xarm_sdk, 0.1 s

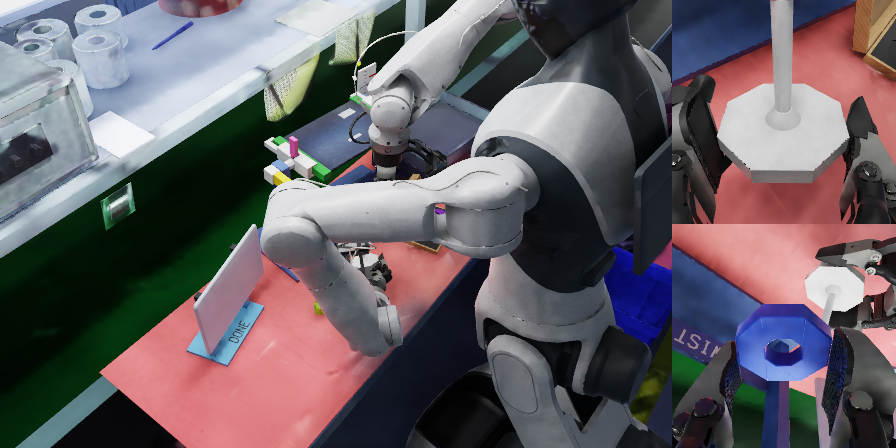R 298 91 243, -1 0 -100, -61 79 0, 50. L 298 150 101, 69 -67 -27, -65 -74 17, 68. Camera -311 890 1140, 49 -52 -69, -73 -69 0
right.set_servo_cartesian([298.3, 91.0, 243.0, 179.8, -0.5, -142.6])
right.set_gripper_position(349)
left.set_servo_cartesian([297.9, 149.7, 100.5, 147.2, -71.2, -10.1])
left.set_gripper_position(480)

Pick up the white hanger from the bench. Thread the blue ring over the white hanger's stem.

right.set_servo_cartesian([298.3, 91.0, 243.1, 179.8, -0.5, -142.6])
right.set_gripper_position(255)
left.set_servo_cartesian([299.9, 138.9, 102.3, 144.3, -75.6, -8.6])
left.set_gripper_position(369)
